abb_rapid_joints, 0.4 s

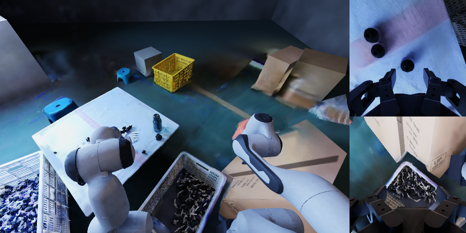R joints 1 -42 1 -154 -1 112 44, 326 -299 311, 0 -3 -100, -100 -5 0, 85. L joints 1 16 15 -139 -8 153 45, 464 456 59, -2 1 -100, -91 -41 1, 48. Camera -89 80 1114, 67 -1 -74, -2 -100 -1
T_ROB_R: MoveAbsJ [0.8,-41.6,0.9,-153.8,-0.9,112.1,44.2], vmax, fine, tool0;
T_ROB_R: g_MoveTo 84.9;
T_ROB_L: MoveAbsJ [1.5,16.1,15.2,-138.8,-8.3,153.4,44.6], vmax, fine, tool0;
T_ROB_L: g_MoveTo 48.0;

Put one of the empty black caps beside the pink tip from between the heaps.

T_ROB_R: g_MoveTo 85.0;
T_ROB_L: MoveAbsJ [2.8,20.2,13.0,-137.8,-11.2,157.0,46.3], vmax, fine, tool0;
